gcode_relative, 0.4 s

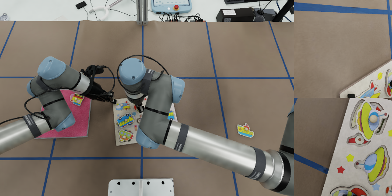R 444 16 24, 0 0 -100, -92 -40 0, 12. L 461 132 19, -9 -52 -85, -14 -84 53, 0. Camera 228 -19 692, 35 -1 -94, -1 -100 1

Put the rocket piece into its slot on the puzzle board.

T1 G91 G1 X-0.1 Y0.1 Z-1.1 A0.0 B-0.3 C0.0 S28.6
T2 G91 G1 X0.0 Y0.0 Z0.0 A0.0 B0.0 C0.0 S0.0
